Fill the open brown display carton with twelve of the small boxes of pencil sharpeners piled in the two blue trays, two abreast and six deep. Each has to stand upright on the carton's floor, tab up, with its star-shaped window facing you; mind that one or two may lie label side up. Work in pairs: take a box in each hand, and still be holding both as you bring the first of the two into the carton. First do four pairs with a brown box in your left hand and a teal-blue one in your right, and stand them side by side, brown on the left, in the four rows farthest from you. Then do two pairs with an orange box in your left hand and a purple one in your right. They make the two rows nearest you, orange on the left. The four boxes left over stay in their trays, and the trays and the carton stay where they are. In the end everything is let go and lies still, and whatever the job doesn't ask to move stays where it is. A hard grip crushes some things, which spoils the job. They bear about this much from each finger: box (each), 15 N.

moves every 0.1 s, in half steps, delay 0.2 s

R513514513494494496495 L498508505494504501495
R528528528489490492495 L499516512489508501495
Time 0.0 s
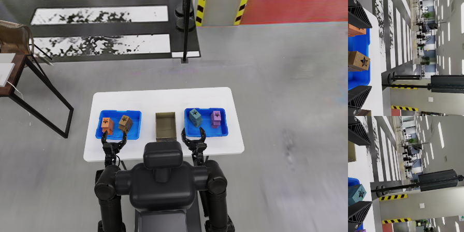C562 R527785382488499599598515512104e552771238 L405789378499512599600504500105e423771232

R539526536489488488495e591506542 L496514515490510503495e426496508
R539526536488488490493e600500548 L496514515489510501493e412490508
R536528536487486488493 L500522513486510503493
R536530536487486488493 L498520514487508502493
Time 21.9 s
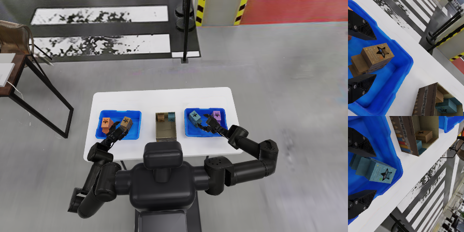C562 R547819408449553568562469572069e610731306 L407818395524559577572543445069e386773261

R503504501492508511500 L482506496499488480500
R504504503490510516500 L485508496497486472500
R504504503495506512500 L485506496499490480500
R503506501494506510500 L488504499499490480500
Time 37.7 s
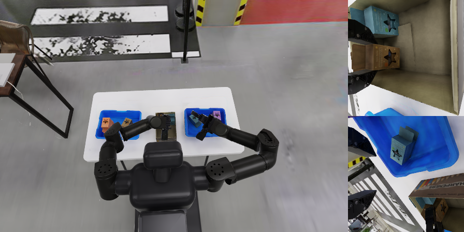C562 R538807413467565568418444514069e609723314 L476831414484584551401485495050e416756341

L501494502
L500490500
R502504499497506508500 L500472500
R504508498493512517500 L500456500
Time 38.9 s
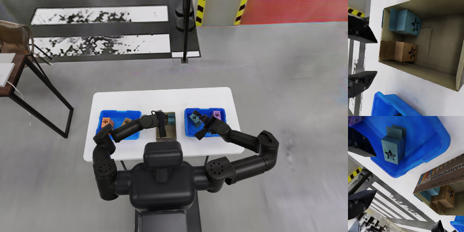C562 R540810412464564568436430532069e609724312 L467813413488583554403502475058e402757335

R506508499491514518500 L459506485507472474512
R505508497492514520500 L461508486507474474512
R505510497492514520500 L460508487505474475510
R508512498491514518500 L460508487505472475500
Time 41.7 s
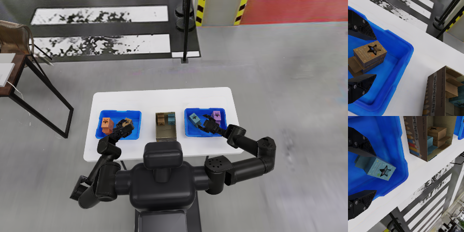C562 R548824409452556567553458574069e609731310 L413822398518571568554551433069e385774273

R499510498488512520500 L462512492496474471500
R499510498488510520500 L469514491496476471500
R496506497494504510500 L479510495498486483500
R497506499494506510500 L482510496495486482500
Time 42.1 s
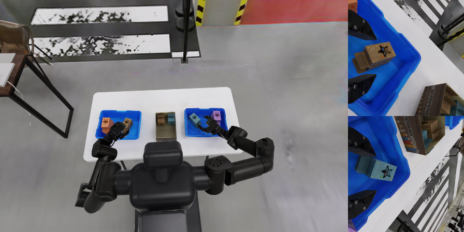C562 R549827408450555566565474571069e608733310 L407825396522568570575534443069e392778268

R496508500492510515500 L485510496495482476500
R496508500495506512500 L484508499496486484500
R495506498493506513500 L488508499498488483500
R496506500490508516500 L490510498497484477500
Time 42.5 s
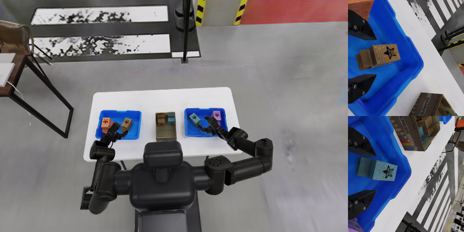C562 R549828408449555567570482569069e608734310 L405826395524567570583523449069e396780267

R496506500493506513500 L490510498495484480500
R496506500491508513500 L493510499494484479500
R496508500489510519500 L496510502495482473500
R496506500495506512500 L496508500497486481500
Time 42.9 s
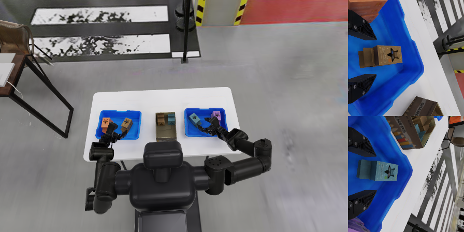C562 R549830408448554566576494564069e607736310 L404828395527566571590508458069e401782267

R496504500 L496502500499496494500e493498499
R494498501 Le486494498
R494496501 L496502497
R496496502
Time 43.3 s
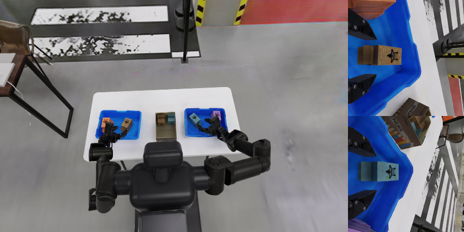C562 R549831408447553566578500562069e606737311 L403829395528564571593500463069e403783268

R496498502
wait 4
R488516511497500499495 L504514512
R476534523496502497495 L507526523502502499500
R470542529496502497493 L509530531504504498495
R474540529496502497493 L508532529504502498495
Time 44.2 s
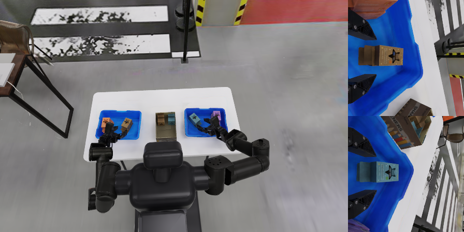C562 R546834410448554566578500562066e605739313 L404832397529564571593500462069e403783270

R488524517498502496495 L508530529504502498493
R499506507 L508530529504504498493e486496525
R505502502500500500493 L504516521503502501493e484496517
R504500503500500500495 L499504507501500502493
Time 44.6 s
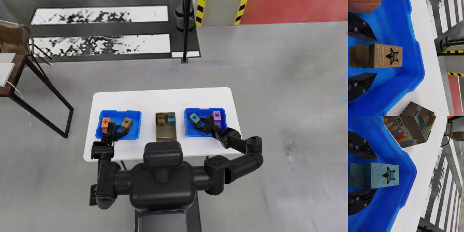C562 R542839413449556565579501561060e601744317 L406839403532561572592499460063e403784274

R501500502500500500493 L501498502500500500493
R500500500500500500493 L499498503500500500493
R500500500500500500493 L499496503500500500493
R500500500500500500493 L499496503500500500493
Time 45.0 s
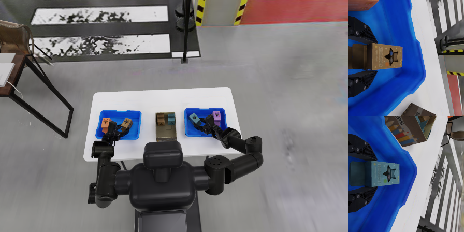C562 R543839413449556565579500561052e601744317 L406840403532562572592500460054e401783276

R500500500500500500493 L501498502500500500493
R500500500500500500495 L501498502501500502493
R500500500500500500495 L500498500500500500495
R500500500500500500506 L500500500500500500495
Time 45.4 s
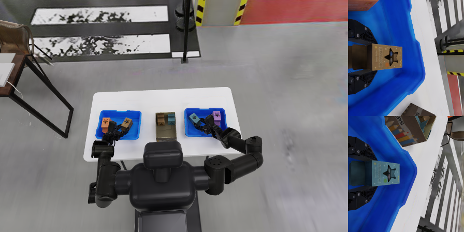C562 R543839413449556565579500561050e601743317 L406839403531562572592500460050e401783276

R500480500 L500480500500500500506
R500460500 L498460501
R487434502505494484500 L505434502505508511500
R473420500510486470500 L515420499508514521500
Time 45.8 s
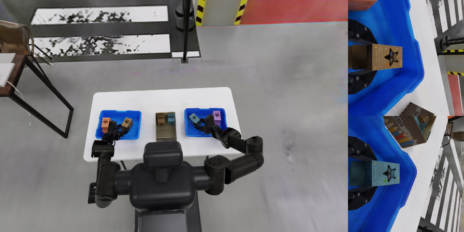C562 R543836413449556565579501562050e602740316 L406836403532562572592499460050e400783275

R453404499511480470500 L523422497510518524500
R451406496511480468500 L528430497509518522500
R446408496510480470500 L529442494507518523500
R446412496510478470500 L529448496509518522500
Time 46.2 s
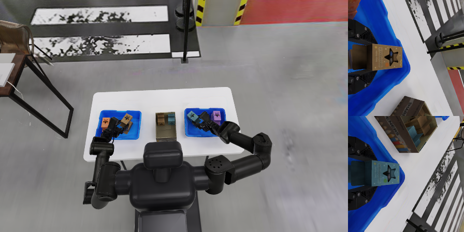C562 R536821411456565562569479570050e606731316 L410820403530563572585516451050e395780274

R448424495509478469500 L522470495507518523500
R446430496509478469500e488492526 L514488497507518523500
R454450498510476470500e484500530 L510494497507518523500
R467470497508476471500 L507494496507518523500
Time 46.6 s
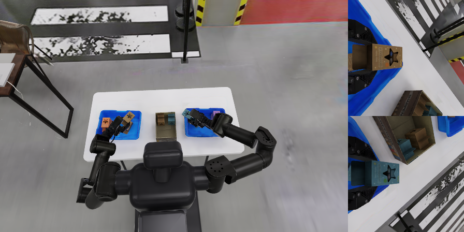C562 R527807409464572559550461577050e606726319 L414812403528563572574533442050e388777274

R477484494505476470500 L508494498507518523500
R474482497505476470500 L510496497507518523500
R476484497505476470500 L510494497507518523500
R473486496505474470500 L510494497505518524500e466472508
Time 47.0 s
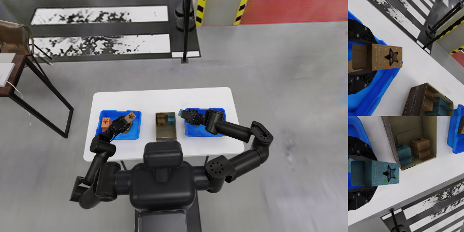C562 R522803408470577557525449582050e602725326 L415811403527564572559548435050e382772274

R475490495505474470500 L511494499505518524500e465472511
R472490494505474470500 L512492501507520523500
R474492493503474470500 L511494499507520523500
R475494495503472470500 L508494498507518523500
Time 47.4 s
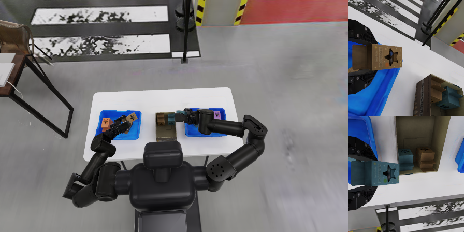C562 R517801407477581555498444582050e596721335 L417810402525565572541560431050e376767276

R479496497505472470500 L511494499507518523500
R479498495505474470500 L513494500507520523500
R477500494503474471500 L513496498507520523500
R476500497503472471500 L511496499505518524500
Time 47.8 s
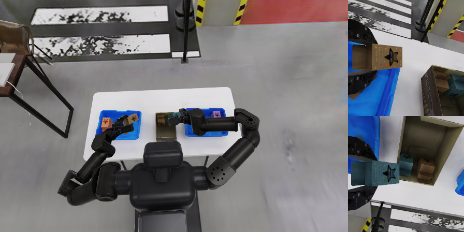C562 R511800406484584553470445578050e587714343 L419809402524566572520569430050e371762278

R480502497503472470500 L513496498505518522500
R481502498503474470500 L513494500506520521500
R479502499503474471500e448468526 L511496499505520524500
R479504499503472471500e448470522 L510498497505518524500
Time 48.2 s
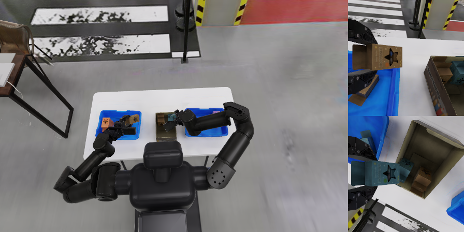C562 R506801404491585551444453568050e577706350 L421808402522566572499574432050e368758281

R480508497503472471500 L511498499506518521500
R481504498503472471500 L513498498505520522500
R481504498503472470500 L509498500505518522500
R482504500503474470500 L509498500505518522500
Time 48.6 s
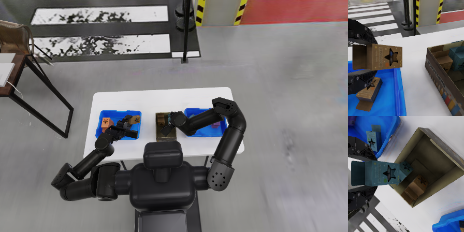C562 R501802403498586552422466553050e565699354 L423807402521567571477574437050e366755284

R480504501503474471500 L511500499505518524500
R480504501503474471500 L509500500505518524500
R482504500501474470500 L510502497505520522500
R480504501501472470500e454494503 L509500500505520522500
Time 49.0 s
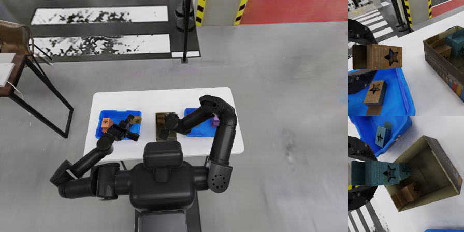C562 R496804402506585553408484536050e552694357 L425807402519568571456571444050e364752286

R481502503503474470500e462504504 L507500501505518522500
R483508497500478473500 L507500501504516521500
R487506497499484485500 L504500500503510514500
R493502504501486484500e495512503 L504500500502510513500
